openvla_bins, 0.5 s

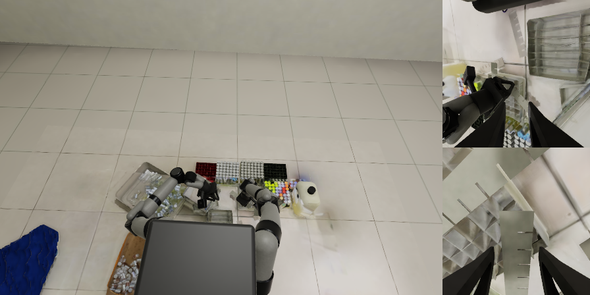R 139 323 1503, -1 55 83, -66 62 -42, 45. L -28 267 1305, 53 66 53, -83 28 48, 23. Camera 1471, 2 -57 -82

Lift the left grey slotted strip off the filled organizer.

127 127 129 131 128 129 126 128 128 128 128 128 128 69
